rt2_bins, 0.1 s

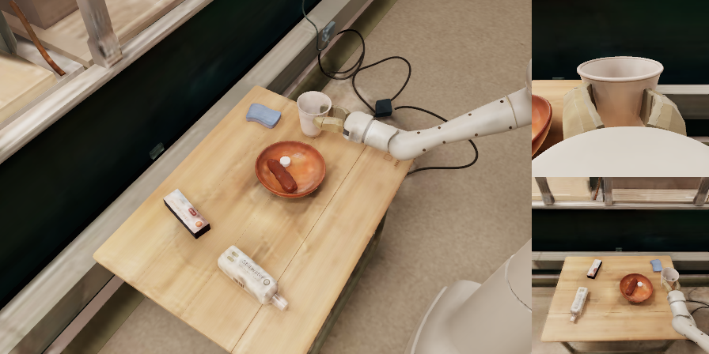R 660 -318 97, 100 -1 -3, -1 -100 0, 86. Camera 278 620 1045, 32 -53 -78, -85 -52 0

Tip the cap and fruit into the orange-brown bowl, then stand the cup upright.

0 128 128 128 128 128 129 29
